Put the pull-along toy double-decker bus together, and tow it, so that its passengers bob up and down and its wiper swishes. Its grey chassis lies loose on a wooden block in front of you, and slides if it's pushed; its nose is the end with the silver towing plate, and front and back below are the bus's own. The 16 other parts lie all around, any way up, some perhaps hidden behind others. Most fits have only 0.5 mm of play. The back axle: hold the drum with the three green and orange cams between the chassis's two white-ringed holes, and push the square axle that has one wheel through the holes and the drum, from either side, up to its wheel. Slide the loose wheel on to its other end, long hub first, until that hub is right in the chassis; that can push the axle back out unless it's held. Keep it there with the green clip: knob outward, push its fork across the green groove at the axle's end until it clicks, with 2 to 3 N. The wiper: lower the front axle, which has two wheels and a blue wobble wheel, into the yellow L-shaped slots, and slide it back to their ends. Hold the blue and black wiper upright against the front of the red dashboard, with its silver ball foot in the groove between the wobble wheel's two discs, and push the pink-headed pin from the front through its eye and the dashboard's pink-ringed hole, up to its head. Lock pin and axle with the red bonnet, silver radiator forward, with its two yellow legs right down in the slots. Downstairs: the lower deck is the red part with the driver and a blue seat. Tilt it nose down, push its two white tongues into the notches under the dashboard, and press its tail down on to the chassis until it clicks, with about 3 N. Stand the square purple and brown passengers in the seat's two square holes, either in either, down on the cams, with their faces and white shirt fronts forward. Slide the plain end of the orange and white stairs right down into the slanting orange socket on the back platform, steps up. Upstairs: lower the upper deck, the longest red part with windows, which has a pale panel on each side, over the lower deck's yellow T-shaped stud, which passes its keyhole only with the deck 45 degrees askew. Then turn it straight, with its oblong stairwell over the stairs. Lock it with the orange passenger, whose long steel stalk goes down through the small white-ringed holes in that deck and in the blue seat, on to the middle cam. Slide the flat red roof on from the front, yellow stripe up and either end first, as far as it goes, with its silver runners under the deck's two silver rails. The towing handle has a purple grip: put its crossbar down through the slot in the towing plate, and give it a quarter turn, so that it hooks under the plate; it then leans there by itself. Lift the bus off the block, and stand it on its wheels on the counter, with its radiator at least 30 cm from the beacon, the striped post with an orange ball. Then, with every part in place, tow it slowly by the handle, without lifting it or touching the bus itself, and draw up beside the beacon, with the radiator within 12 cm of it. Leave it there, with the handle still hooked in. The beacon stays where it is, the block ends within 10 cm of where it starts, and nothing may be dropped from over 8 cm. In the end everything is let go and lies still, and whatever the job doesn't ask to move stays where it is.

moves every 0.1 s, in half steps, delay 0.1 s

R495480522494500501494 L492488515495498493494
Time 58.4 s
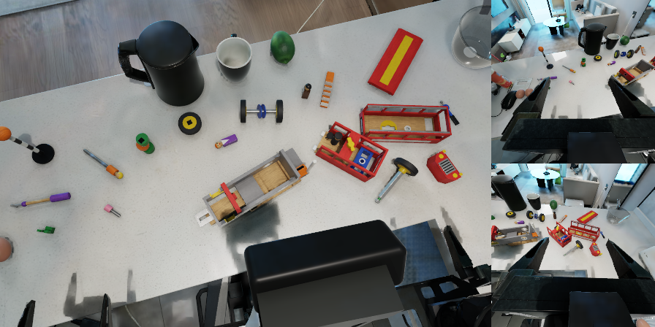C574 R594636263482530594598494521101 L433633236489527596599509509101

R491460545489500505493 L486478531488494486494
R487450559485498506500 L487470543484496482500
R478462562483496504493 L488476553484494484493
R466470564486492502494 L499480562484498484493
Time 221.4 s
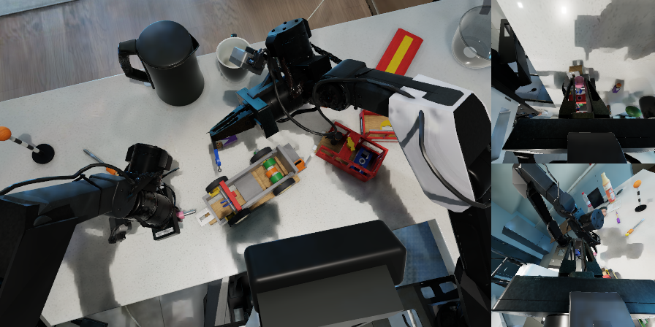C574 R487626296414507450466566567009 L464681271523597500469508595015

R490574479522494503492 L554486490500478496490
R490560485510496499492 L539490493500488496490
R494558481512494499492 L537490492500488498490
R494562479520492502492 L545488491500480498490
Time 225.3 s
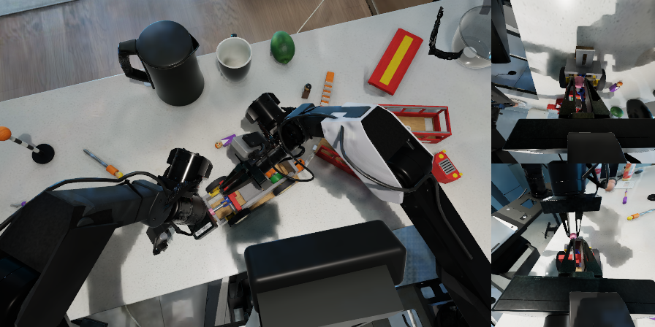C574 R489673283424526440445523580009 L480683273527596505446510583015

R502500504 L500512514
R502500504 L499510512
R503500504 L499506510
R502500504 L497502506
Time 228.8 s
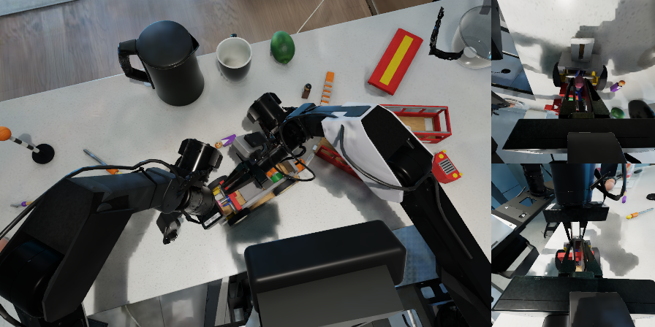C574 R489673284424526441445521581009 L484685278526596505446511583015

L510500501
L506500499
L504500498
L504500498
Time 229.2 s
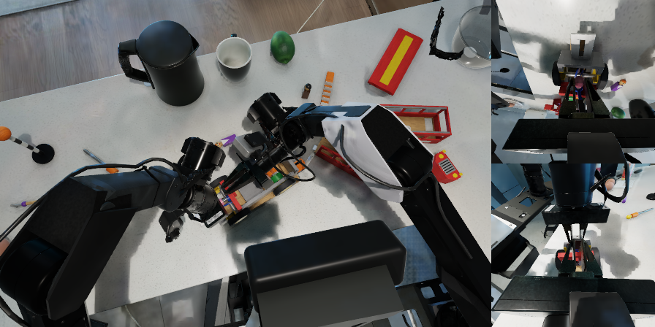C574 R489673284424526441445521581009 L485685278526596505446511583015

L502500496
L502500496
hold
hold
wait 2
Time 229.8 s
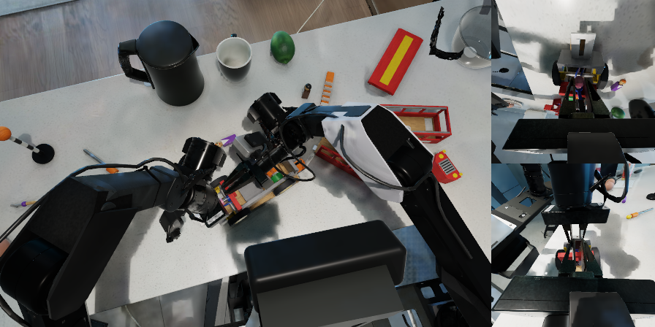C574 R489673284424526441445521581009 L485685278526596505445510583015

R496498498500500502514
R495496495498500502510 L502500500
R495498493498500500507
R495496493
R509492505 L504500502
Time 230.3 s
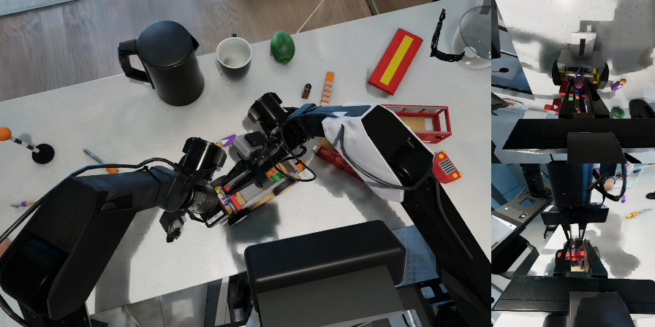C574 R489674284423526441446522581019 L485685278526596505445510583015

R522490515 L506500503
R525490523 L506502503
R520492520 L504500502
R515492512 L504500502
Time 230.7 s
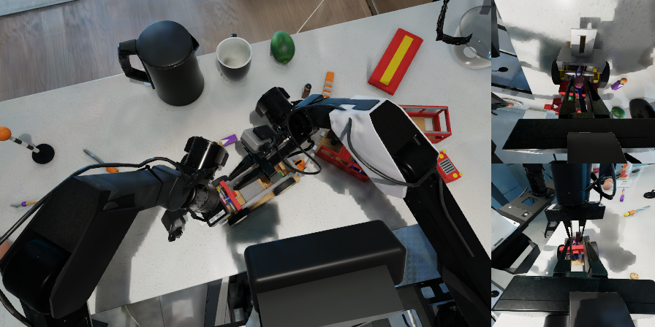C574 R494672287423526441446522581019 L486685279526596505445510583015

R511494507
R509496505 L502500502
R507498505
R507498505 L502500502
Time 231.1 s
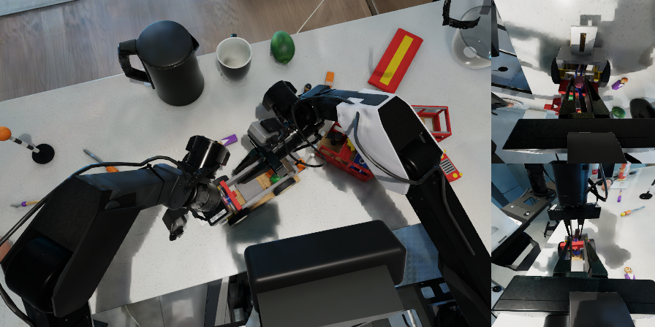C574 R497670290423526441446522581019 L486685279526596505446510583015

hold
L504500502
R497502494 L505500505
R495502493 L504500502
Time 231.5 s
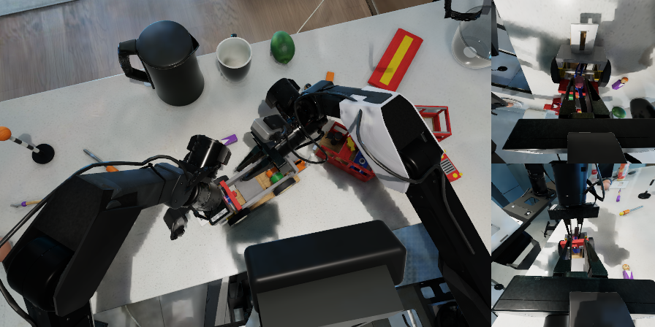C574 R498670291423526442446522581019 L487685280526596505445510583015

R497502494
R498502496
R498500496
R498500498
hold
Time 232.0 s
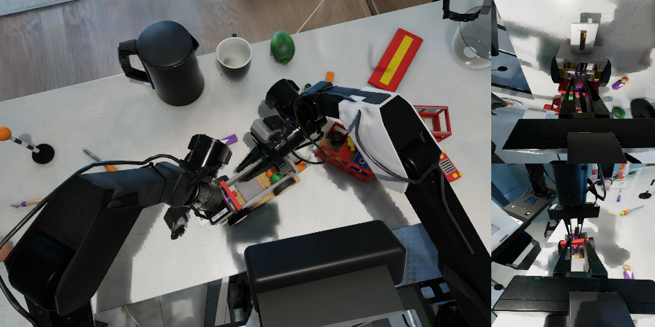C574 R498670291423526441445522581019 L487685280526596505445510583015

hold
hold
hold
R512474487501502494530 L502502502500500498514
R523450477499504488530 L499502506502500498510
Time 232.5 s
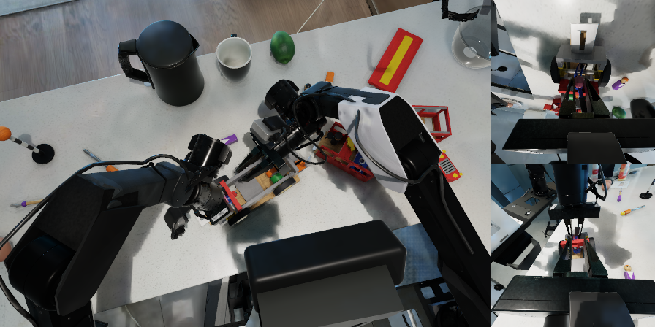C574 R498670290424526441446523581025 L487685280526596505445511583016

R530428471500506484518 L497502508502500500508
R520440484503506490500 L491500507
R530448485501510490532 L491498505
R544454485496516483532 L492498503
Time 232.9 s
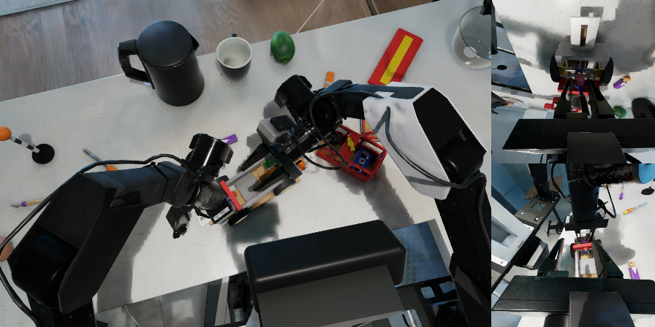C574 R502660286424532444451528583054 L488685280527596505446511583025

R550452484496516481519 L492498503
R553448492500524484519 L484474502
R559460495498532482516 L478448499
R565474494498534482509 L466438496
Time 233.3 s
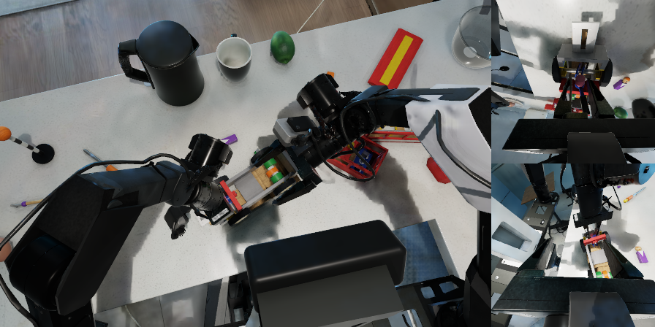C574 R511652282422540453467538587090 L487683279526596504446511584025

R563482497500536484500 L453444492
R558492501500536486500 L433470486
R554496504499534488500 L422488481
R540500505499524492500 L437498484
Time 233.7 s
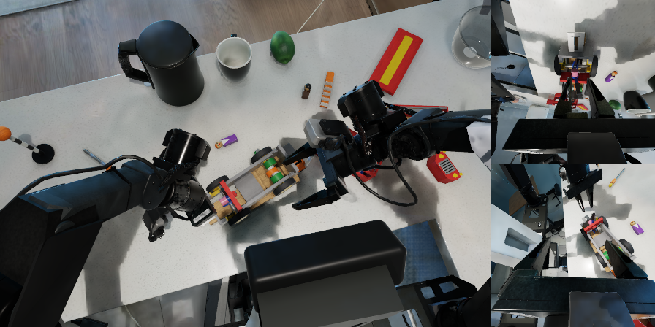C574 R522650282418549471493542590095 L478674278527596506447510584025

R540504505499526490500 L467500492
R547508510499534488500 L488500499
R555506509499538488500 L494500499
R557506509499540488500 L496500500
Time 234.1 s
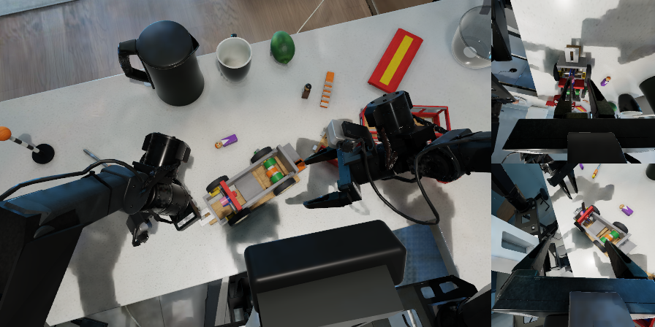C574 R530651283417555487515544589095 L473674276527596505446510584025

R558506507500538486500 L496500500
R556506507500538486500 L496500500
R556506507499538488500 L496500500
R556508507499538488500
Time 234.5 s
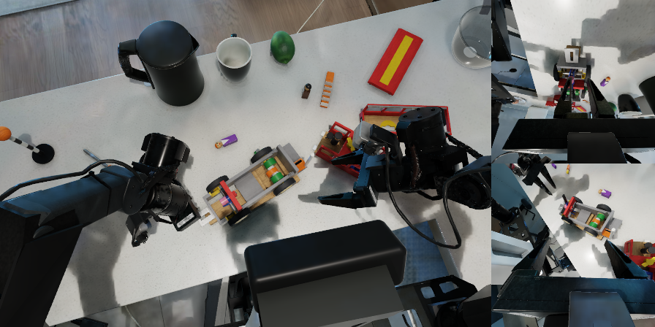C574 R540653284422563507542543580095 L472674276526596505446510583025

R556508507499538488500
R556506507499538488500
R556506507500538486500
R556506507500538486500
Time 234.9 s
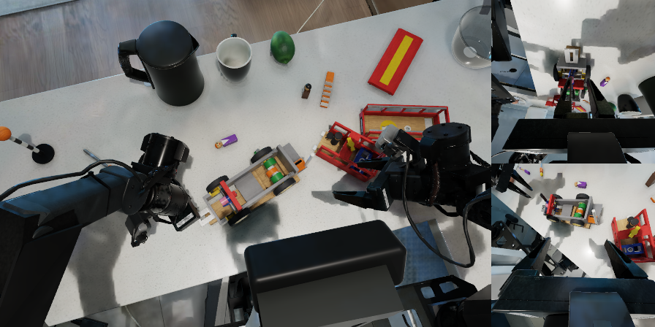C574 R550655285433570525565539565095 L472674276526596505446510583025

R556506507499538488500
R556506507499538488500
R556508507499538488500
R556508505499538488500
